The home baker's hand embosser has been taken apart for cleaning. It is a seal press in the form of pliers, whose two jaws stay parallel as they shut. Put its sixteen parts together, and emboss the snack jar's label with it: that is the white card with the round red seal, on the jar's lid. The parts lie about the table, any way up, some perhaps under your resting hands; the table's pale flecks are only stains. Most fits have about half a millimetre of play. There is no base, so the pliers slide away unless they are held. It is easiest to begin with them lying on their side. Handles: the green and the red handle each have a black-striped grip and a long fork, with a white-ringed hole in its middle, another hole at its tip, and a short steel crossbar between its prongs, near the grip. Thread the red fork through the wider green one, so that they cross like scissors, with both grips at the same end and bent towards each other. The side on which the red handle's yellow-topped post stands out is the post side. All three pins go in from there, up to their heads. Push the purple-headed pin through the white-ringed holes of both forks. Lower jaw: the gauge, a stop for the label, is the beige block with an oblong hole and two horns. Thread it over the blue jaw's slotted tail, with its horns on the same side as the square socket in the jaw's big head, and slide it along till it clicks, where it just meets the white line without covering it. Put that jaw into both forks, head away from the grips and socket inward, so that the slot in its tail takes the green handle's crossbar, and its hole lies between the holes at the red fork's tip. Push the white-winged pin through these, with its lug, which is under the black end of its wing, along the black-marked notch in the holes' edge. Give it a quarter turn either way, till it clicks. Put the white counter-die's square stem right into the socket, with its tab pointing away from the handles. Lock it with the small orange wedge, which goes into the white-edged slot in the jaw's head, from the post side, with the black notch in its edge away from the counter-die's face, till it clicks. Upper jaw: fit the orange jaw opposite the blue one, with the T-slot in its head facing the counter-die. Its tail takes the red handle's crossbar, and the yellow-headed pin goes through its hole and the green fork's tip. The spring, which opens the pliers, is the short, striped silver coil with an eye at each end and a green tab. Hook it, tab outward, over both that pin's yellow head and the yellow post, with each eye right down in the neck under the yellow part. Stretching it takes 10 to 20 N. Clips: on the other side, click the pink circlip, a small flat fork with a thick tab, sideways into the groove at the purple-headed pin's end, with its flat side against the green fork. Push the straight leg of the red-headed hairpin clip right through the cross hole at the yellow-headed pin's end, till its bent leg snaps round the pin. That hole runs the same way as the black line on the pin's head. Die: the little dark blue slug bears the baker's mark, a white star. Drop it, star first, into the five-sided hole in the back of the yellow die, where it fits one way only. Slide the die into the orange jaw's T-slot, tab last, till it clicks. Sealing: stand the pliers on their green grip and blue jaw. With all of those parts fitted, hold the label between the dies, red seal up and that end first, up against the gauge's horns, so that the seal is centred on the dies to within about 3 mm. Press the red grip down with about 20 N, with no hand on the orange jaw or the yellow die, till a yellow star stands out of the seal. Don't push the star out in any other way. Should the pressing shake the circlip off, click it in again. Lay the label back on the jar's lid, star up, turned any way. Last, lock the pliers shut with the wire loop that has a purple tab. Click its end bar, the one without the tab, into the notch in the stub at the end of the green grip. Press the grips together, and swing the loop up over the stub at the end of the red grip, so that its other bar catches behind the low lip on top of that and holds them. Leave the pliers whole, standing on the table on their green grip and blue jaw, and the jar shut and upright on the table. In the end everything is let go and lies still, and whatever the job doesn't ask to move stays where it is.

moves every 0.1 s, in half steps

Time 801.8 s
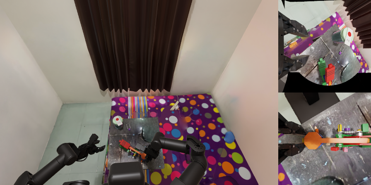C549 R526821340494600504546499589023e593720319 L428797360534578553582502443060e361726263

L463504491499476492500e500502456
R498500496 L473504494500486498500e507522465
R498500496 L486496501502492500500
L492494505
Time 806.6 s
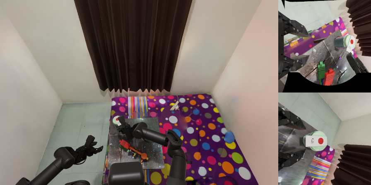C549 R465795404463572558584499554059e562730331 L425797358531577555587499451060e362727257

L495496507
L494496505
L494496505
L495498507
L495496507
L495496507
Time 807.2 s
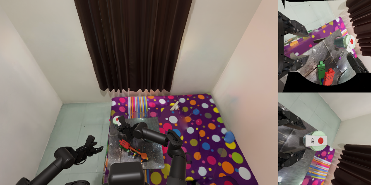C549 R465795404463572559584499554059e562730331 L425797358532577555587499451060e362727257

L493496507
L492496505
R497520506 L492496505
R493540515500502500500 L495496507
R489546513 L495496507
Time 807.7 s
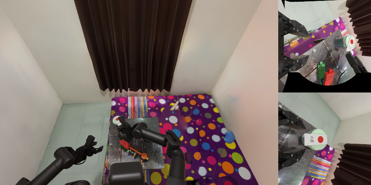C549 R465799406464572559585499553059e559731331 L425797358531577555587499451060e362727257

R485540511 L495496507
R487528513 L494496505
R489522511 L494496505
R491516507 L492498505
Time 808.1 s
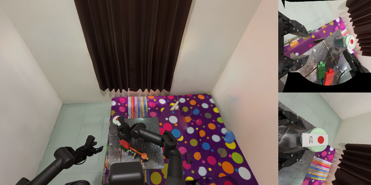C549 R463804409464572559585499553059e555733331 L425797358531577555587499451060e362727257

R492510505 L493496507
R494506501500500498460 L495496507
R498502498500500498460 L495496507
R498500498500500500460 L495496507
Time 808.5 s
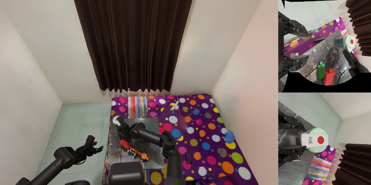C549 R462805410464572559585499553043e553733331 L425797358531577555587499451060e362727257

R498502498500500500460 L494496505
R498500498500500500460 L494496505
R500500498500500500460 L495496507
L495496507
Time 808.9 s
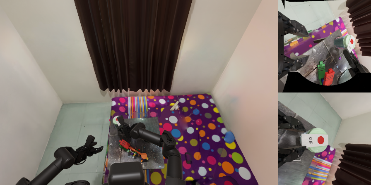C549 R462805410464572559585499553043e554733331 L425797358532577555587499451060e362727257

L493496507
L492496505
L494496505
L495496507
